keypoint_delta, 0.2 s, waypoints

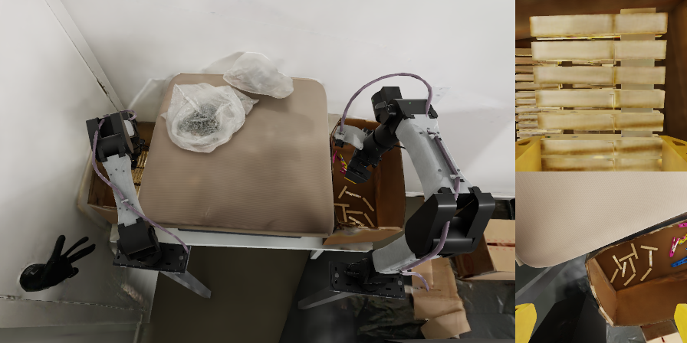R 289 717 409, -19 98 7, 44 2 90, 93. L -511 1103 638, -32 95 7, 10 -4 99, 72. Camera 1281, 2 89 46, 100 -2 0

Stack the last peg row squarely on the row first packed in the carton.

R500500500498499496502500504 L494584493507502495505502506
